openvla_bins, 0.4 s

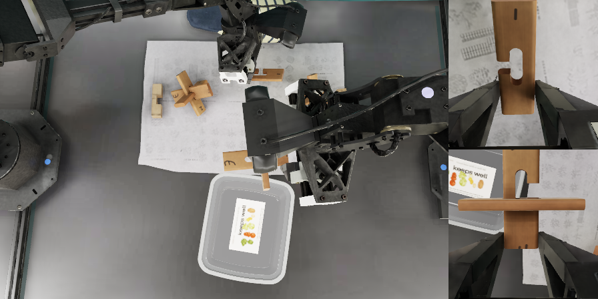R 85 7 555, -35 23 91, -9 -97 21, 27. L 49 -153 780, 25 47 84, -24 88 -42, 27. Camera 790, -2 -22 -98

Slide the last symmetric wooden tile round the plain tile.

128 128 128 128 128 128 0 131 138 105 98 171 144 0
